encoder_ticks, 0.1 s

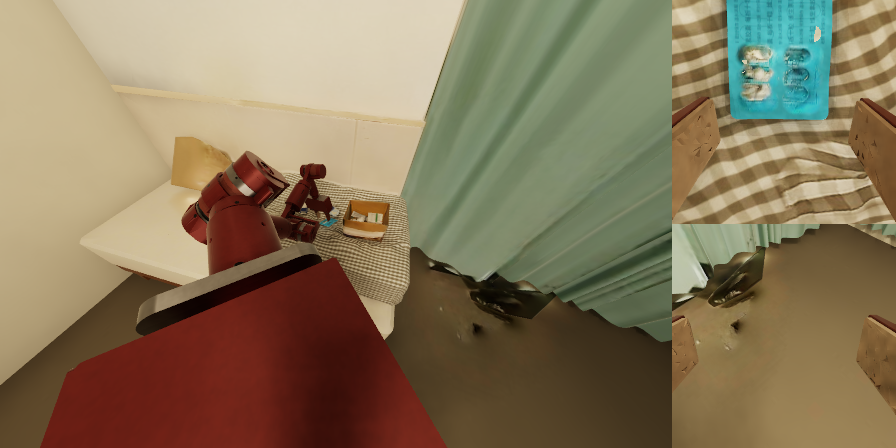R joints 118 -77 -87 -77 18 54 -10, 603 -392 155, 80 3 -60, 3 -100 0, 74. L joints 56 65 -126 -63 -13 101 9, 318 734 70, 21 -16 -96, 48 -84 24, 61. Base. Head 63 45. Camera 39 67 794, 32 60 -73, 89 -45 2
3395,1174,1060,1174,2257,2659,1940,74,2680,2791,620,1326,1906,3203,2151,61,0,0,2048,2765,2559

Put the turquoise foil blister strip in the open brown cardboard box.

3395,1174,1060,1174,2257,2659,1940,74,2676,2789,621,1348,1909,3196,2153,74,0,0,2048,2765,2559
